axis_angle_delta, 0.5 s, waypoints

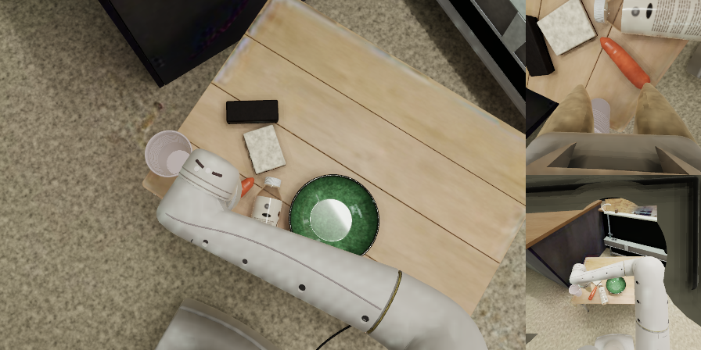R 446 191 148, 13 5 -99, -91 -38 -14, 71. Camera 405 73 1012, 12 7 -99, 49 -87 0

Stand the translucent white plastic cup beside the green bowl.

position: -4.0 11.6 0.9; rotation: 0.47 -0.87 -0.16 2.5; gripper: 7.0
